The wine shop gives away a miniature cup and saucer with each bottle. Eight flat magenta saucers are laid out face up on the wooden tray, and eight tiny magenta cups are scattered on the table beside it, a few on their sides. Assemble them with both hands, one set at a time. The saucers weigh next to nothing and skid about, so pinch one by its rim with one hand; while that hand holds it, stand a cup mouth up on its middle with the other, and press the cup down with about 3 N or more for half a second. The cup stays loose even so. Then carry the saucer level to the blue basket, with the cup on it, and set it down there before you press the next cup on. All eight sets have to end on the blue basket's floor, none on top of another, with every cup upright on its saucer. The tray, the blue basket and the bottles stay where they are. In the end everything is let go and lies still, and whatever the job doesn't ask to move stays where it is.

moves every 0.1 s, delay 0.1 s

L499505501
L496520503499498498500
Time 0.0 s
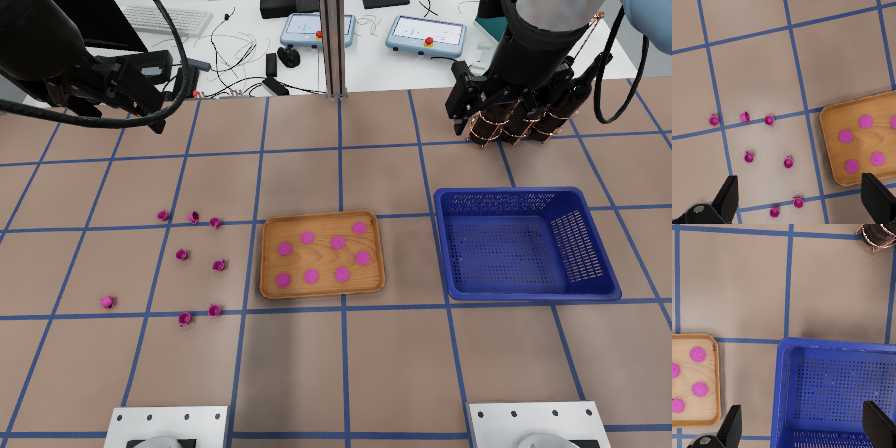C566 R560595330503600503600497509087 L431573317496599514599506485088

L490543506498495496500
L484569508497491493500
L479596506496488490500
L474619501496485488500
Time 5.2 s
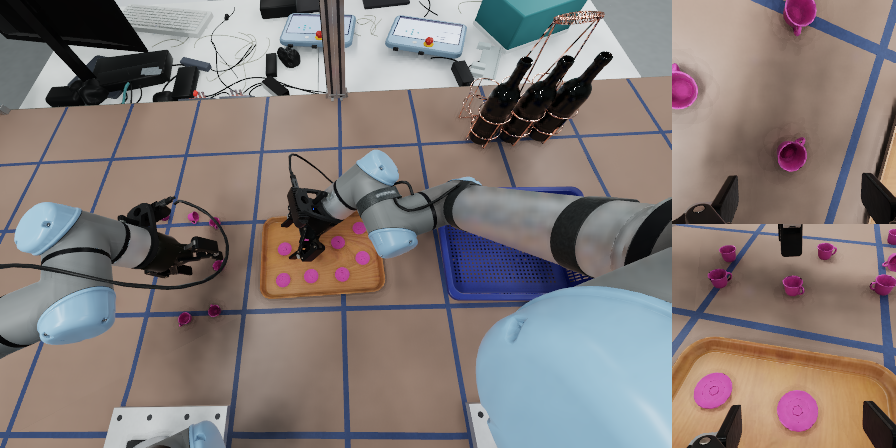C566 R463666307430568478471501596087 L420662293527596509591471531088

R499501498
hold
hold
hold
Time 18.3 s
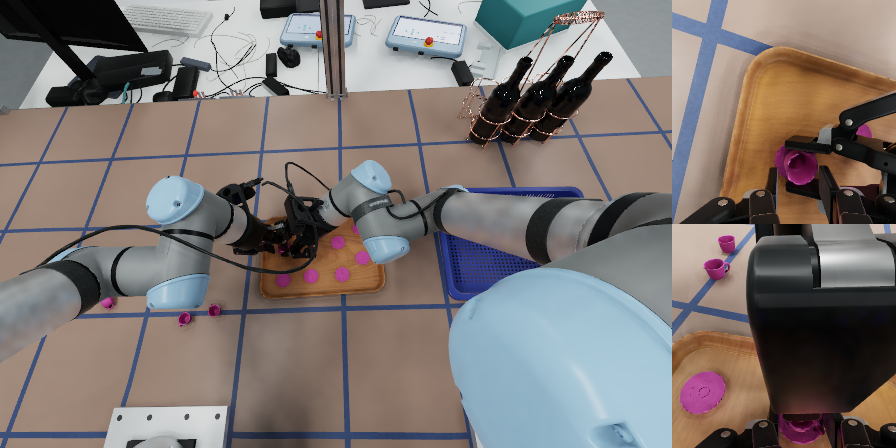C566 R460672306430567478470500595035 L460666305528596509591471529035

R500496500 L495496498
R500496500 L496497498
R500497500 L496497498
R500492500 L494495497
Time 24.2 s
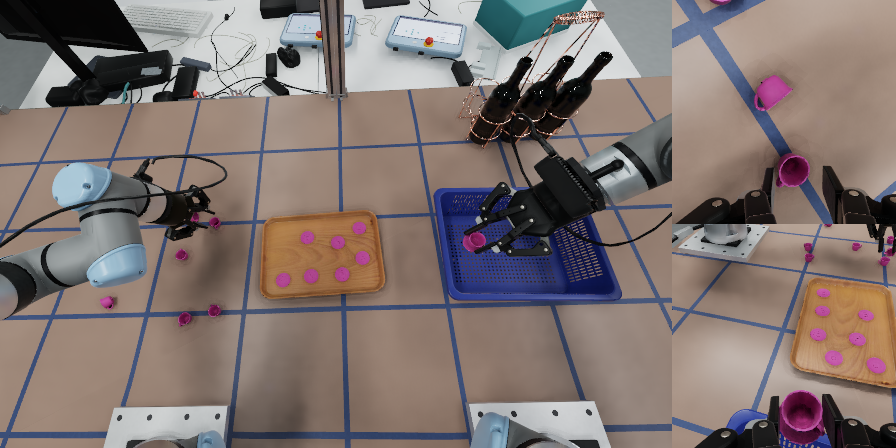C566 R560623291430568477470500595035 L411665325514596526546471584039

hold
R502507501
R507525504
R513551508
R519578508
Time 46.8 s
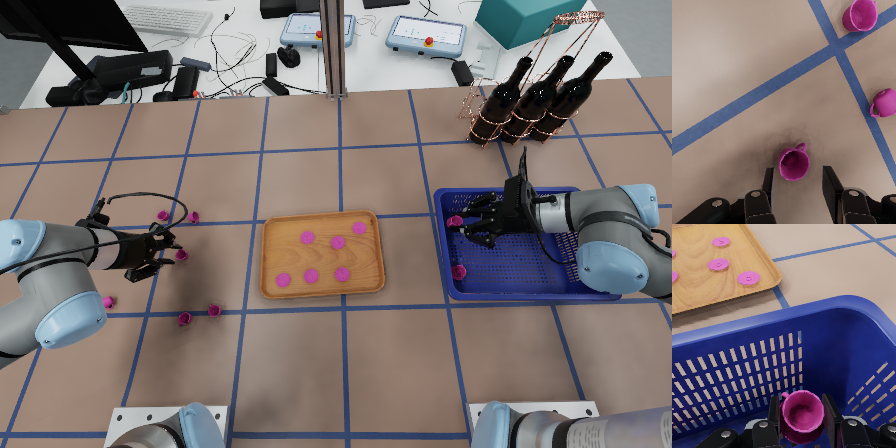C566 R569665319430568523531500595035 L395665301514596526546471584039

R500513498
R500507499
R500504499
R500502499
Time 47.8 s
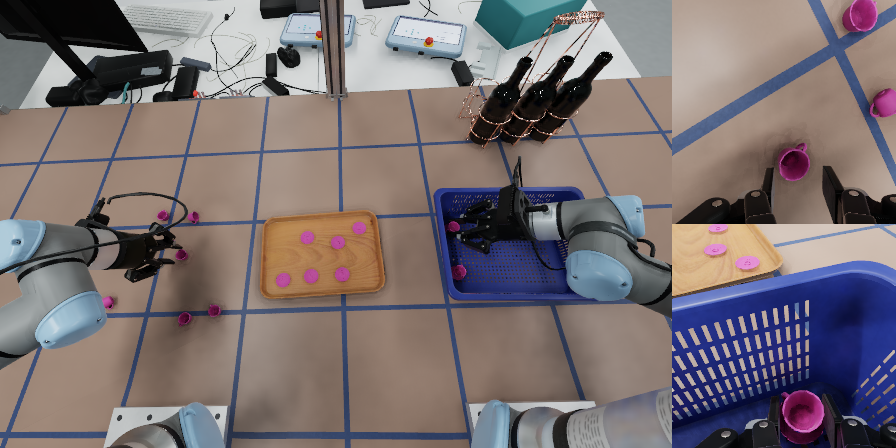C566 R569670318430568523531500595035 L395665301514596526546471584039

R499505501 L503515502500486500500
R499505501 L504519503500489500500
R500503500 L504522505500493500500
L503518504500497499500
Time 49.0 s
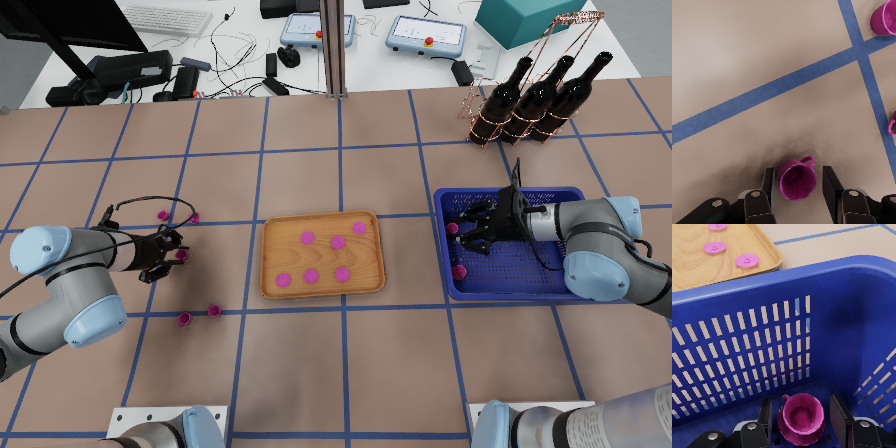C566 R568671318430568523531500595046 L395672303511596527535471589039

R503487500 L501500500500500500489
R504487500 L501500499500500500492
R505484500 L500495499500500500492
R506482499 L500490499500500500492
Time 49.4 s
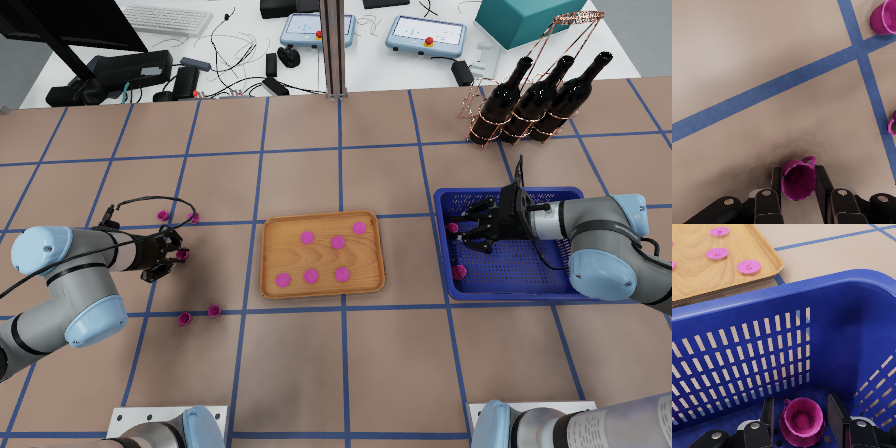C566 R569668318430568523531501595043 L396673303511596527535471589028

R507480499 L500485499
R508479499 L499481501
R508478499 L499479502
R508478499 L499478502
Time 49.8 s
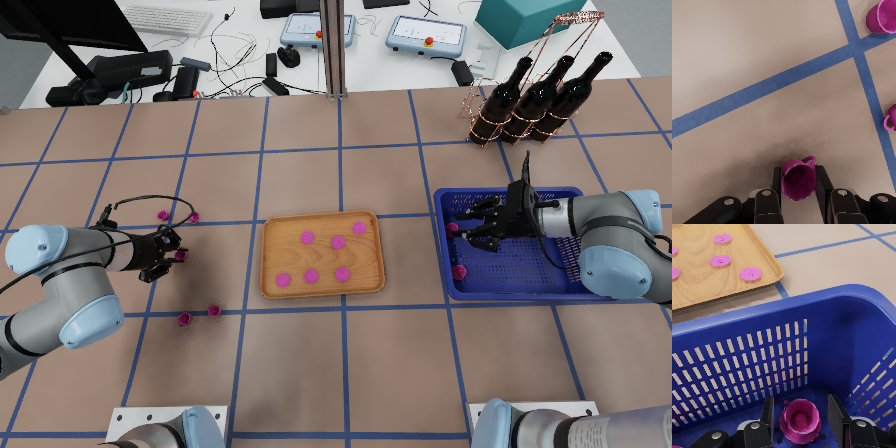C566 R570664318430568523531501595043 L396670303511596527535471589028

R506483499 L499483502
R505488500 L499487501
R503493500 L499492501
R502496500 L498495501
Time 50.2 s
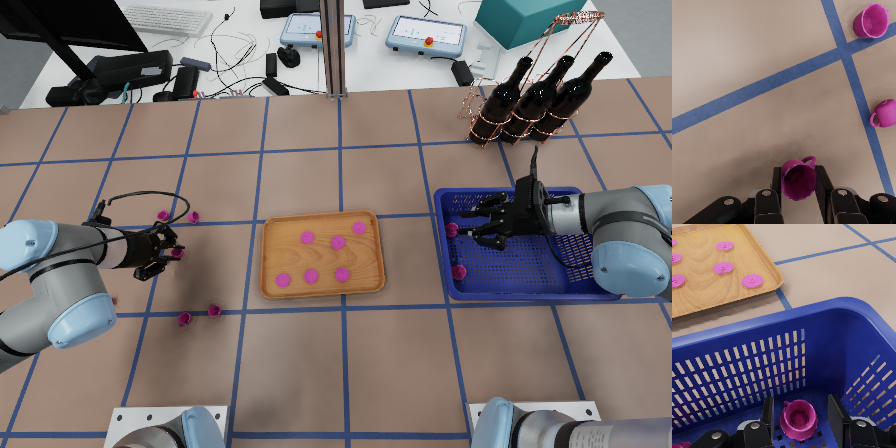C566 R571660317430568523531501595043 L396666303511596527535471589028

R501497501 L498496501
R501498501 L498497502
R501498501 L498498502
L499499501
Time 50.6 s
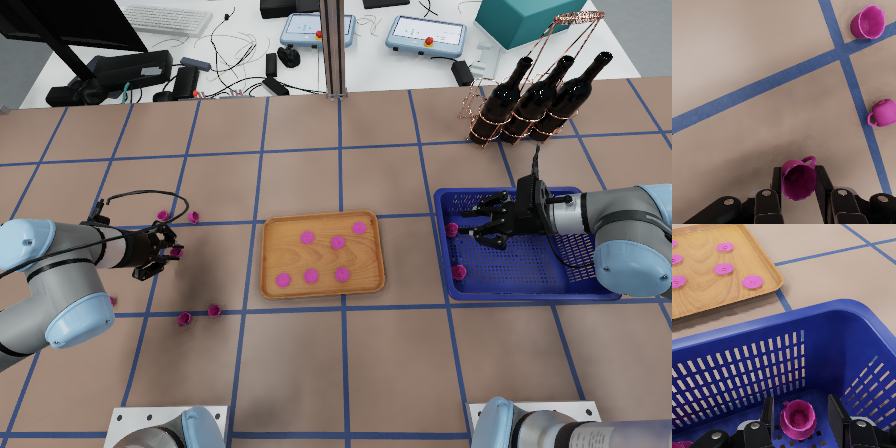C566 R572659317430568523531501595043 L396665303511596527535471589028

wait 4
R493487501500499500500
R476455501500496500500
R458424498500493500500
R453415495500492500500
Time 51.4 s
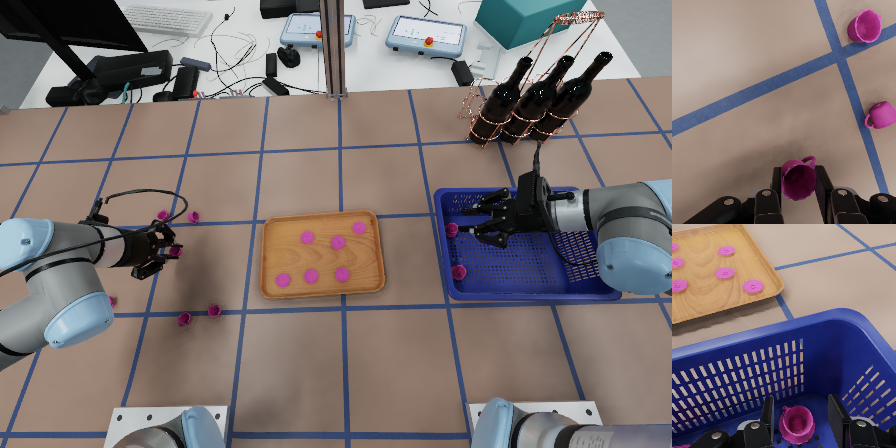C566 R571657318430568523531500595043 L395665303511596528535471589028

R461430495500493500500
R473453495500496500500
R484474496
R492487498
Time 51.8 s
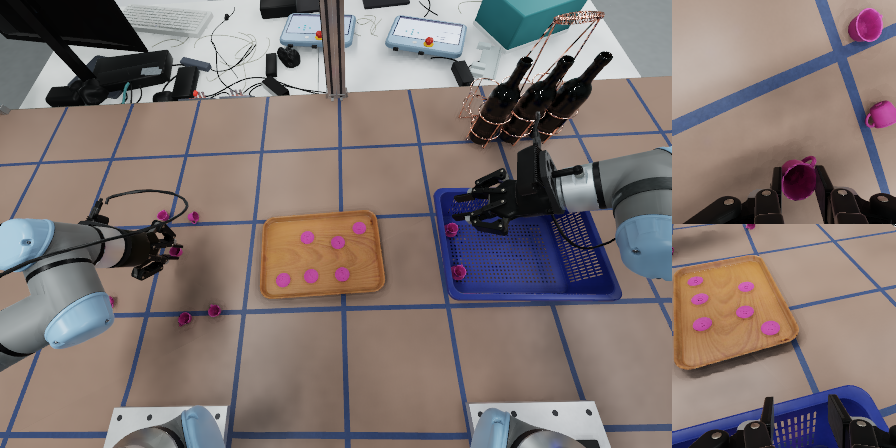C566 R561639317429568518525500597043 L396665303511596527535471589028

R496494499
R498497499
hold
hold
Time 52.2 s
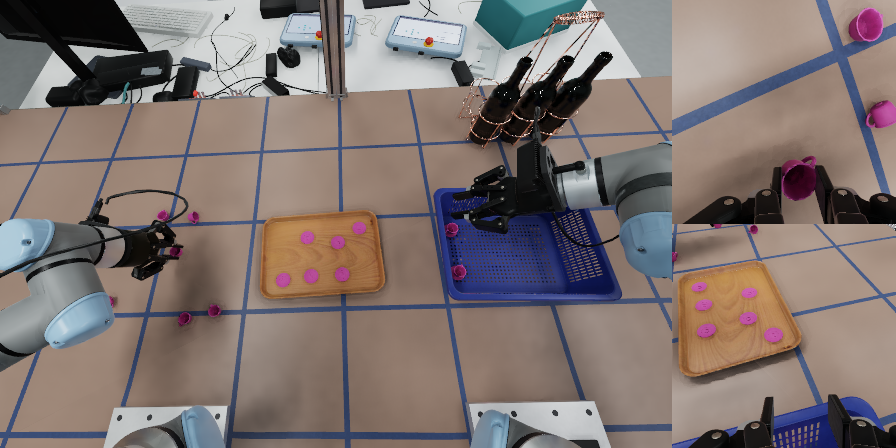C566 R560636316429568518524500597043 L396665303511596527535471589028

hold
R493505502500498500500
R473514507500494500500
R443529512500487500500
R409546513500481500500
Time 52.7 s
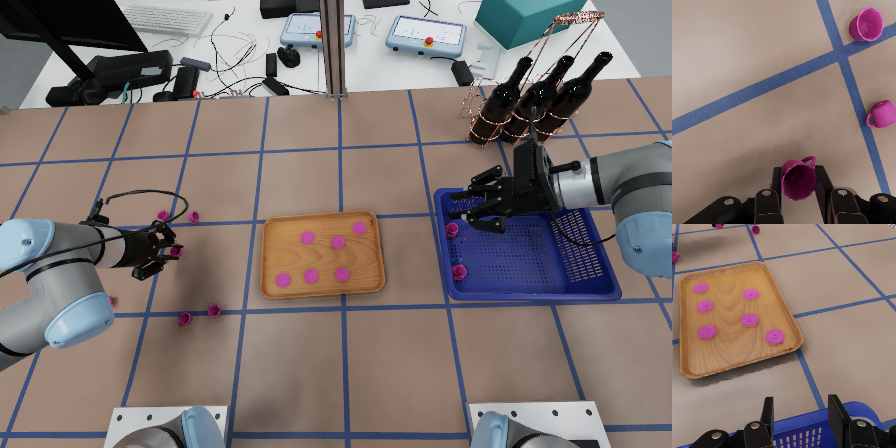C566 R557637317428568517523500597043 L396665303511596527535471589028

R376563508500476500500
R395553504500480500500
R380562493500478500500
R375565480500478500500
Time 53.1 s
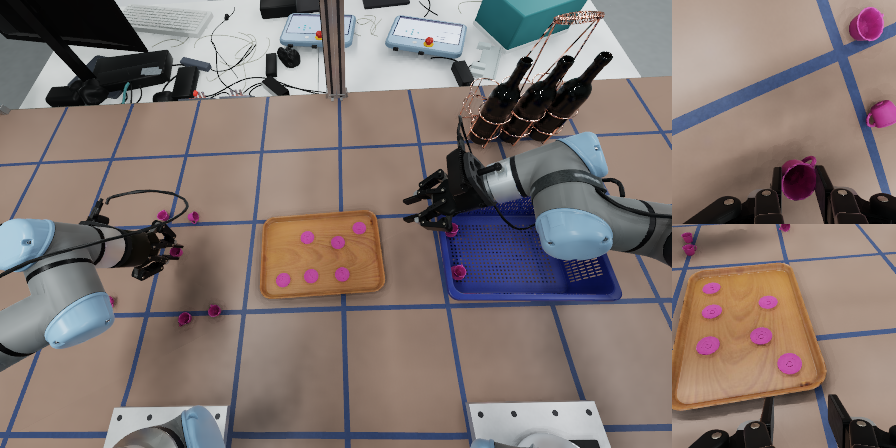C566 R533648320427568504506500600043 L396665303511596527535471589028

R401552481500482500500
R404552474500483500500
R425542476500487500500
R447531481500491500500
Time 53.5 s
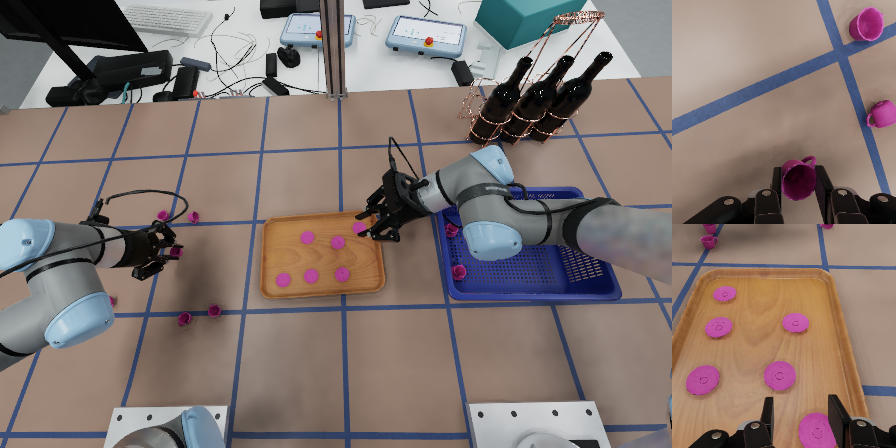C566 R510660316427568494491500600043 L396665303511596527535471589028

R467520487500494500500
R482512493500497500500
R492506497
R496504499
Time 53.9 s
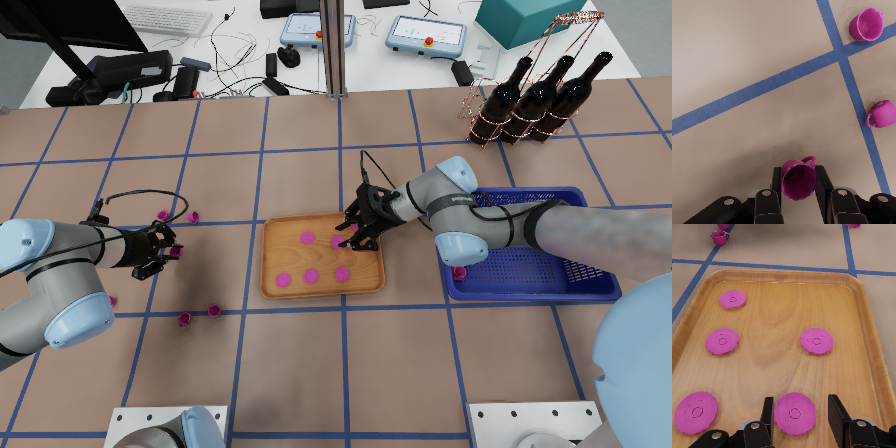C566 R497667311427568488484500599043 L396665303511596527535471589028

R499502499
R500502500
hold
hold
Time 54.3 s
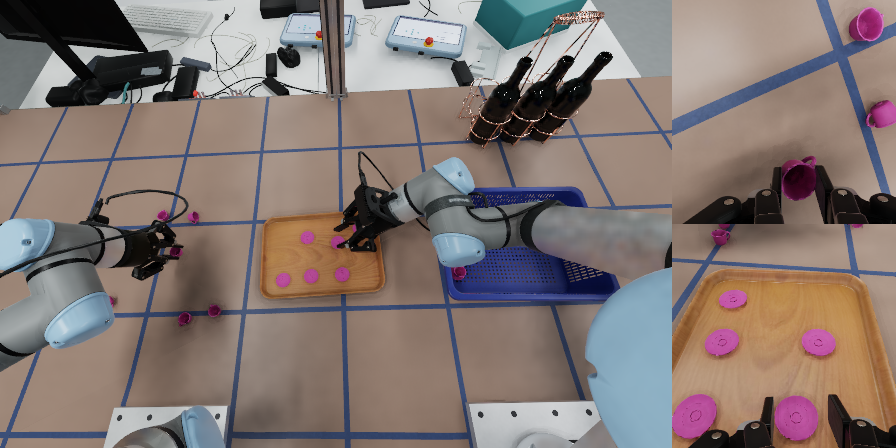C566 R496668311427568488484500599043 L396665303511596527535471589028

hold
L506499503500502500490
L522498511500508500490
L549497522500518500490
L581496531499529500490
L615495537499540500490
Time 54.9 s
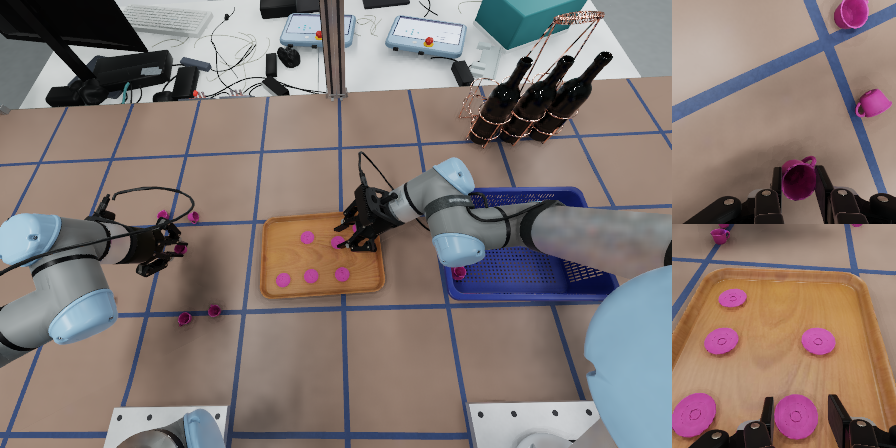C566 R497668311427568488484500599043 L398665305512596527538471588028

L599496529499534500490
L622496525500540500490
L641495517500544500490
L616496511500536500490
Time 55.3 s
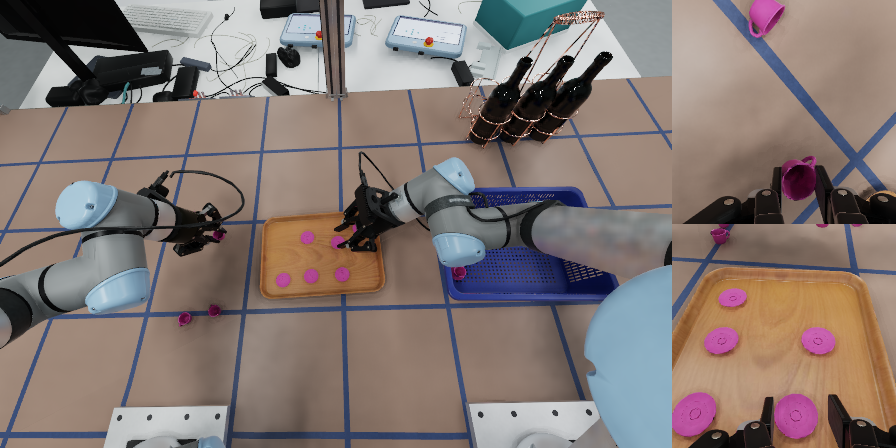C566 R497668311427568488484500599043 L426663314520596521565471571028

L634496502500540500490
L641496490500541500490
L613498489500533500490
L616498481500533500490
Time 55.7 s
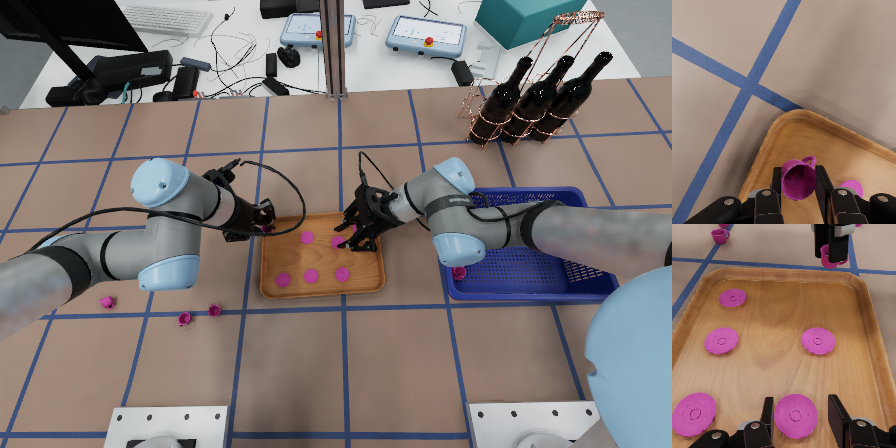C566 R497668311427568488484500599043 L458662316526596514584471545028

L604498477500530500490
L587499478500525500490
L561499482500518500490
L537500488500511500490
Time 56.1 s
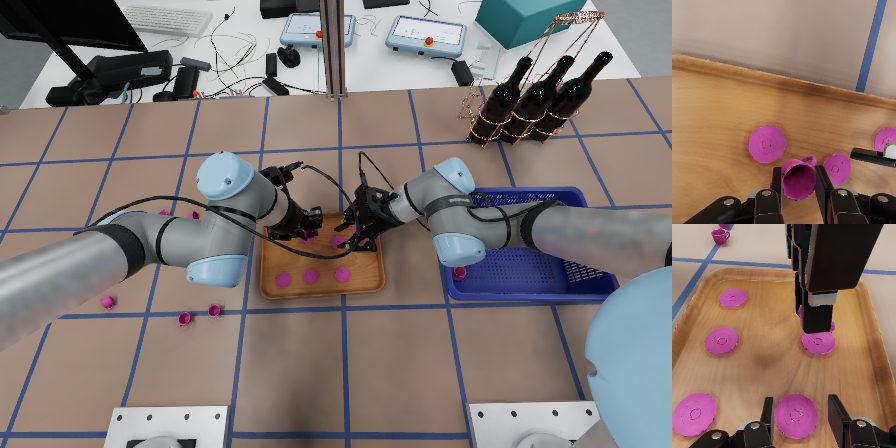C566 R497668311427568488484500599043 L483662311528596507593471523028

L520500493500506500490
L509501496
L504501498
L502501499
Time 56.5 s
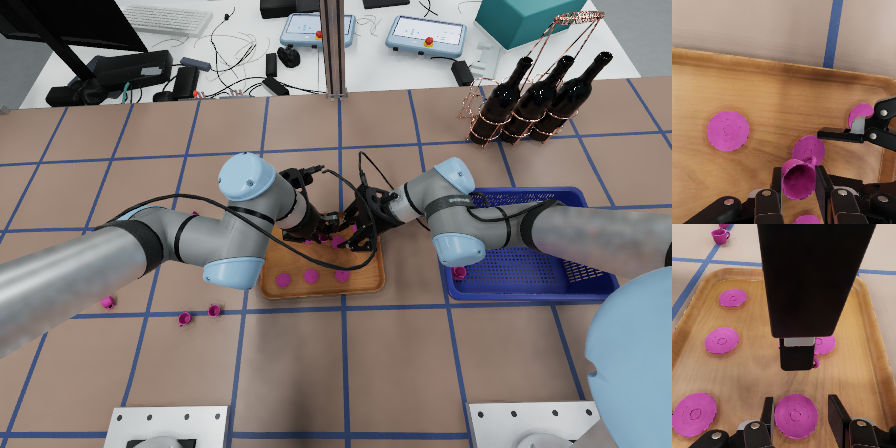C566 R497668311427568488484500599043 L490661309529596505594471516028

hold
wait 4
R497505498 L503503501
R495510497 L506506501
R494512496 L507507501
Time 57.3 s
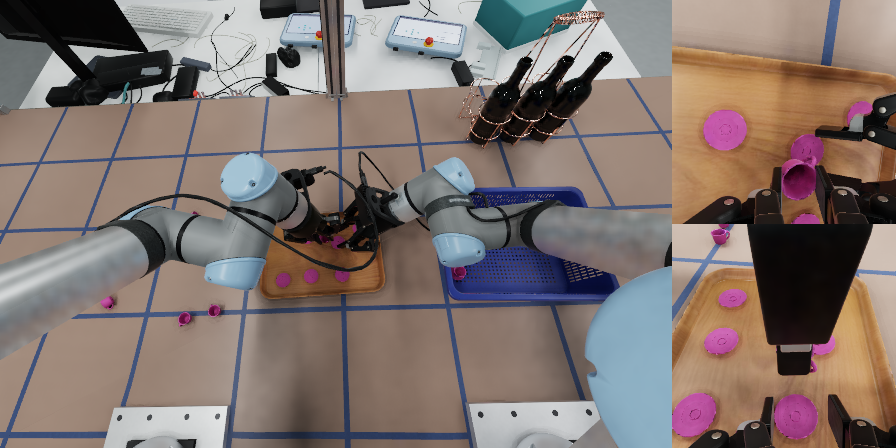C566 R496668311427568488484500599043 L490662309529596505594471516027

R495513497 L509509502
R497511498 L511511502
R499508498 L513512503
R500505499 L514514503
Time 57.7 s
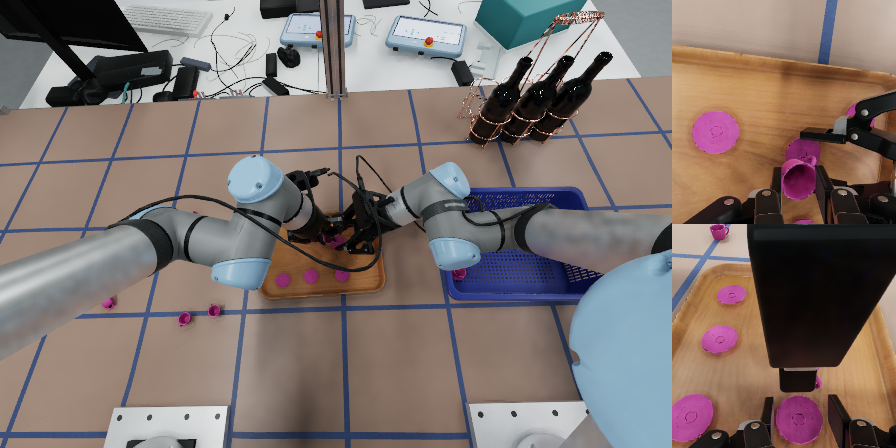C566 R495670311427568488484500599043 L492664309529596505594471516027

R500503499 L514514503
R500502499 L515515503
L512513503
L509511502
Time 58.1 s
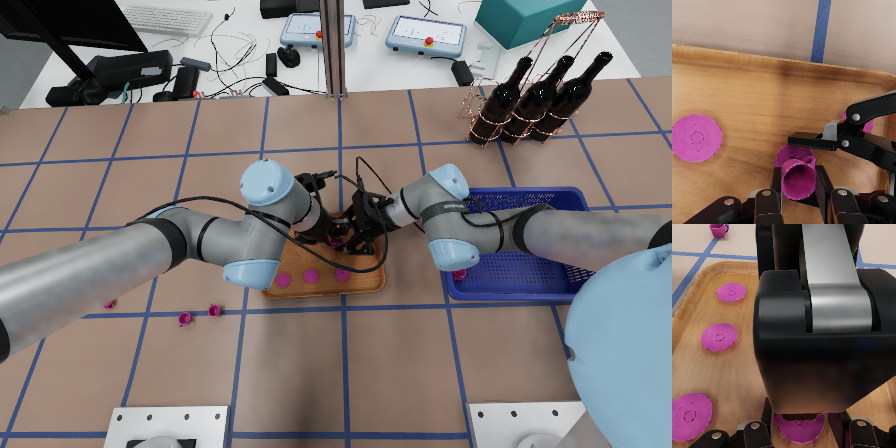C566 R495671311427568488484500599043 L495667310529596505594471516027

R500501500499500500482 L505509502
R500501500500500500482 L503508501
R500500500500500500482 L501506501
L500505500
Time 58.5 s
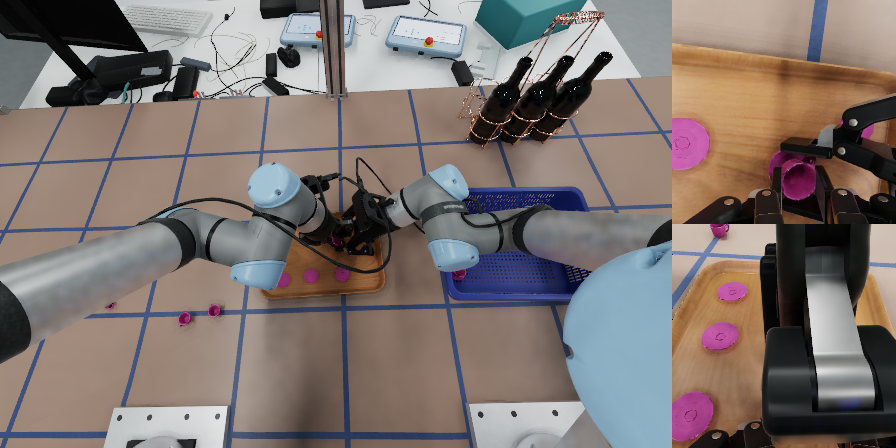C566 R495672310427568488484500599040 L498670310529596505594471516027

R500499501500500500489 L500504500
R500499501500500500490 L500504500
R500499501500500500490 L500503500
R500499501500500500490 L500503499
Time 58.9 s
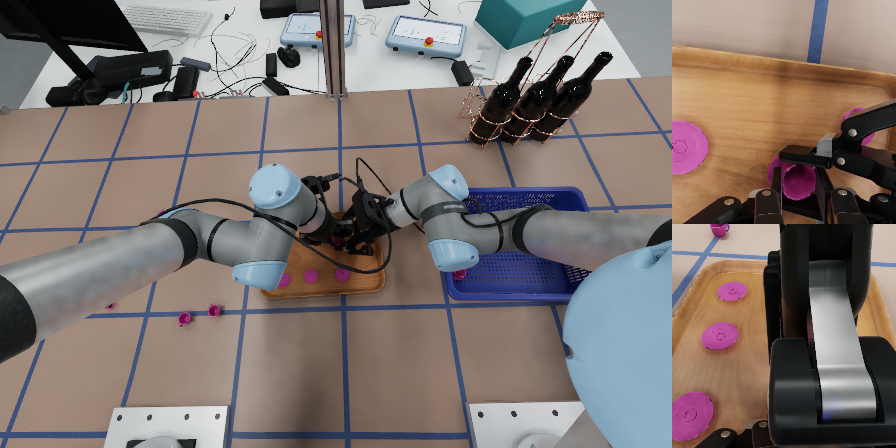C566 R495672310427568488484500599035 L498671311529596505594470516027

L499503499
L499503498
L499503498
L499503498
L499503498
L499503498
L499500498
L499497498
L499498498
L499498498
L499498499499500500514
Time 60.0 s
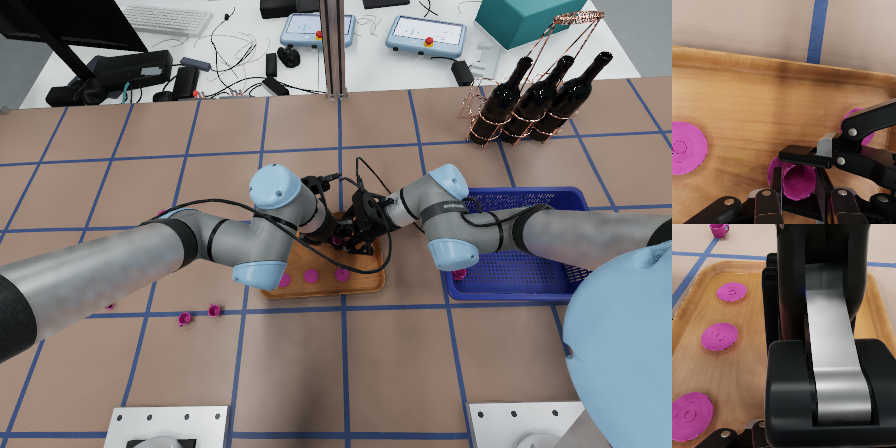C566 R495672310427568487484501599035 L498671311529596505594470516027

L500498499499500500506
L498495499499500500506
L497492499500500500506
L497490499
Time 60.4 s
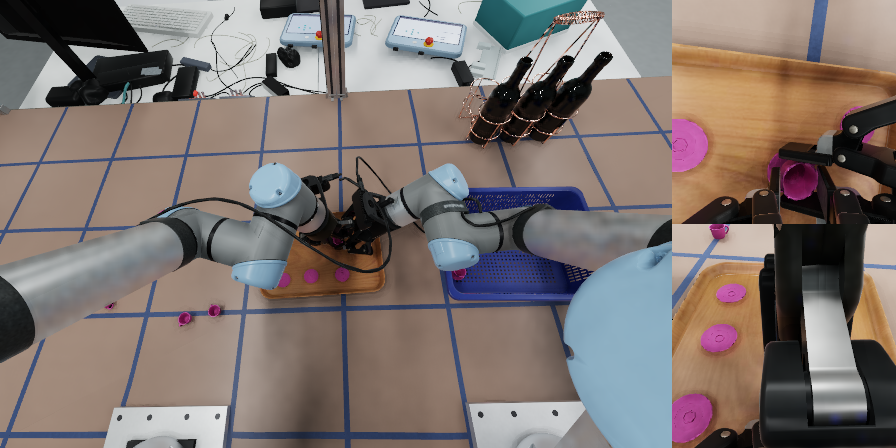C566 R495671311427567488484500599035 L498670310529596505594471516030

R500502499 L495488500
R500502499 L494489499
R500502499 L492490499
R500502499 L492491499
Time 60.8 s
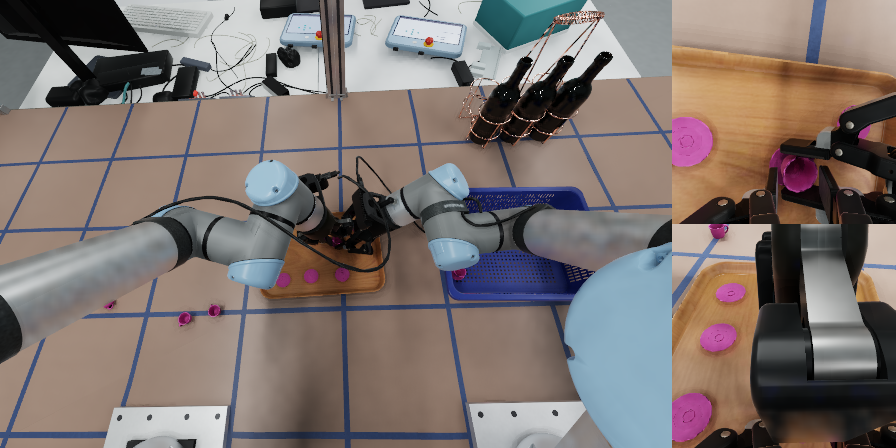C566 R495671311427568488484500599035 L497668310529596505594471516033

R500500499 L493492499500499500505
L493492499500499500505
R500498499 L494493498500499500505
R500497499 L494494498500500500505
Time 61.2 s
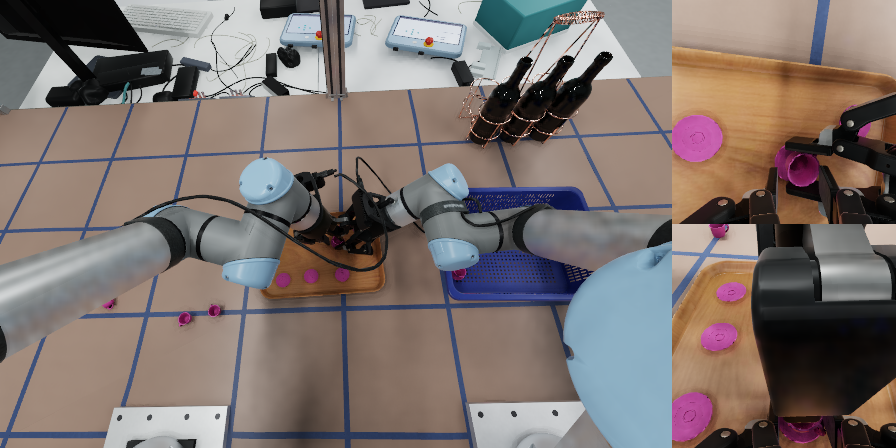C566 R495672311427568488484500599035 L495666310529596505594471516033

R500496500 L494494499
R500496500 L495495499
R500496500 L496495499
R500492500 L493493499
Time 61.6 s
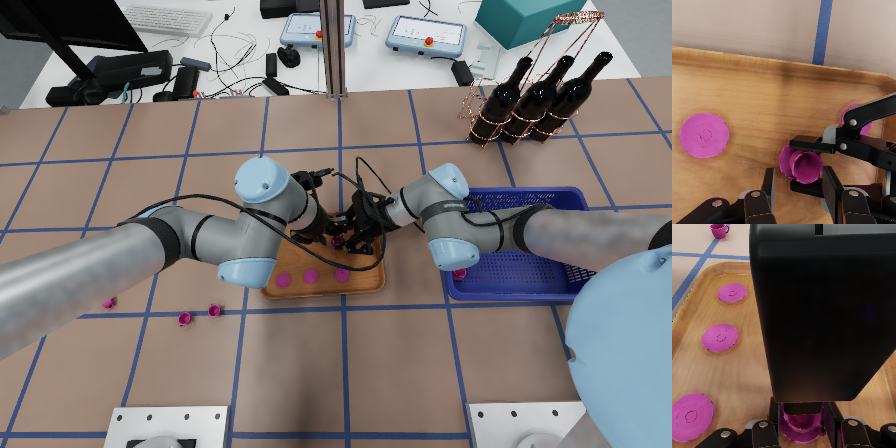C566 R495671310427568487484501599035 L494665310529596505594471516039

R500487500 L490490498
R500488500 L491491498
R500491500 L493493499
R500494500 L496495499
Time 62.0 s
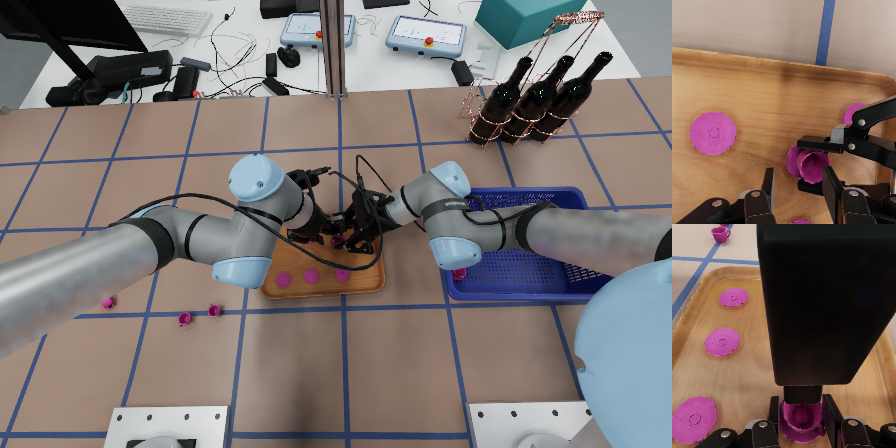C566 R495669310427568487484501599035 L492663309529596505594471516039

R500497500 L498497499
R500498501 L499498499
hold
hold
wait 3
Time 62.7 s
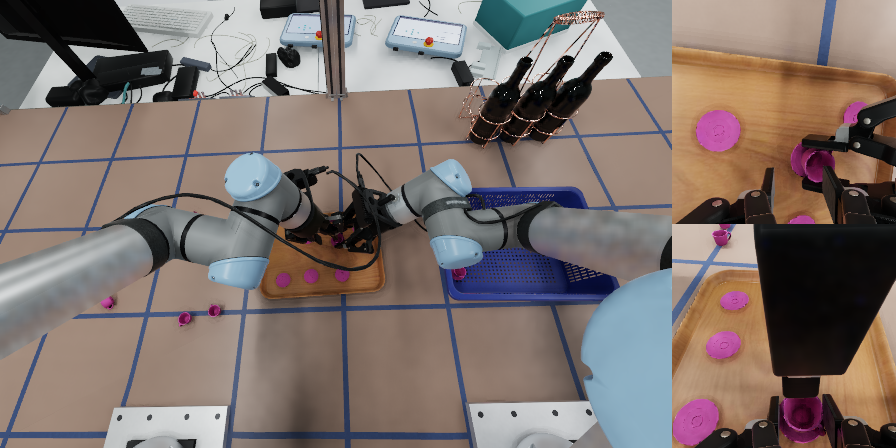C566 R495668310427568488484500599035 L492662309529596505594471516039

hold
L495500500
L481499499500501501500
L461498497500503502500
L437497492500505503500
L415497485500507503500
L397497475500509503500
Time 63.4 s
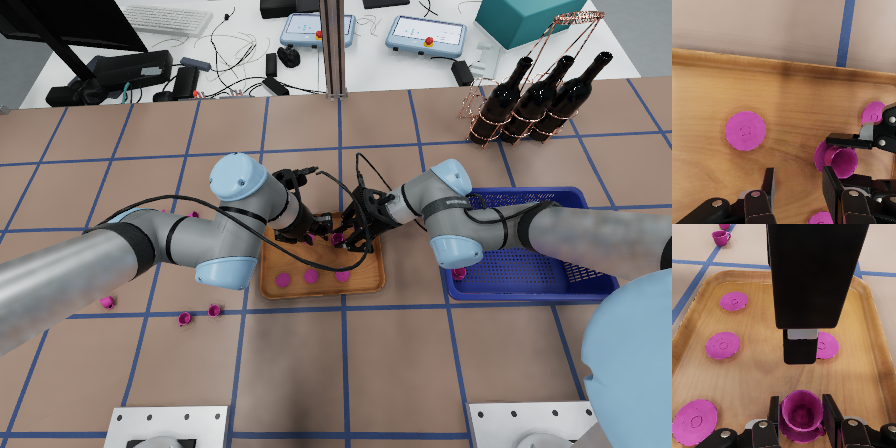C566 R495668310427568488484500599035 L483662308528596504595472514039

L386499464499511503500
L382500452499512502500
L385503441499513501500
L393505432499513500500
